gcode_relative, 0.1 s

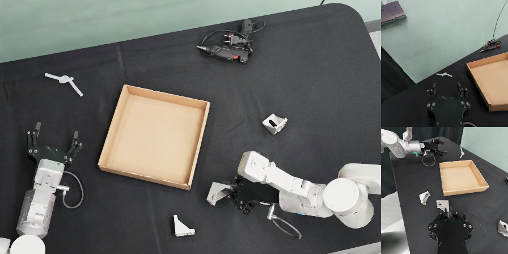R 394 -82 64, 42 68 -60, 85 -53 0, 6. L 578 244 79, 95 -28 -13, -31 -89 -34, 70. Camera 173 42 976, 37 -8 -92, -21 -98 0

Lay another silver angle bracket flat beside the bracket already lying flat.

T1 G91 G1 X-2.2 Y9.8 Z-2.2 A2.9 B-1.3 C2.2 S0.0
